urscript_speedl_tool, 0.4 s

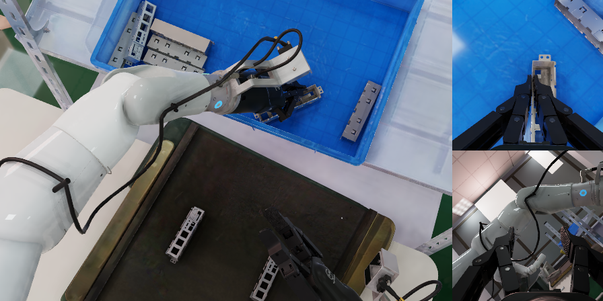R 60 761 210, -62 -47 62, 17 69 70, 57. L 144 941 522, 63 67 39, 39 16 -91, 2. Camera 1285, 0 92 39, 100 0 0

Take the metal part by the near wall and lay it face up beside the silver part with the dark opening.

speedl(in_tool([0.000, 0.000, 0.000, 0.00, 0.00, 0.00]), a=5) # right
rq_move(108) # right
speedl(in_tool([0.078, -0.002, -0.096, 0.00, 0.00, 0.01]), a=5) # left
rq_move(255) # left
